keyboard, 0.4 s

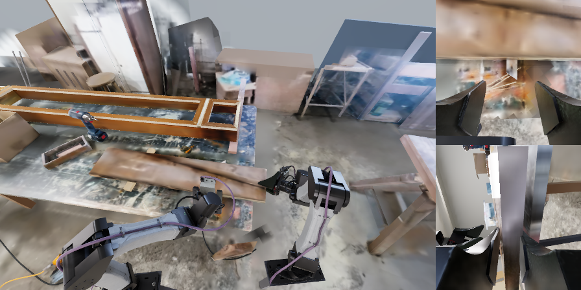R 200 807 451, -83 20 52, 19 98 -6, 24. L -53 737 341, 18 53 83, 98 -4 -19, 70. Camera 852, -2 74 67, 100 3 0

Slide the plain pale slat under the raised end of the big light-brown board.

R> d1 i1 z33 L> x1
